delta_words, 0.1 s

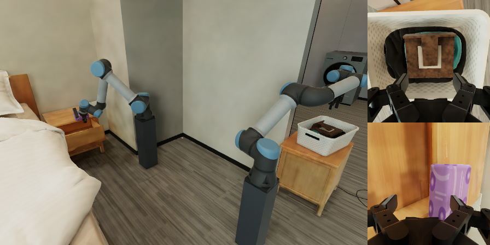R -962 828 1877, -42 72 56, -42 -70 58, 85. L 1103 570 1481, -1 100 0, 87 1 50, 72. Camera 1338, 0 42 91, 100 0 0

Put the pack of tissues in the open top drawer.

R left 36 down 6 away 38 tipaway 12 tipleft 9 open 1 L right 0 tipaway 0 open 1
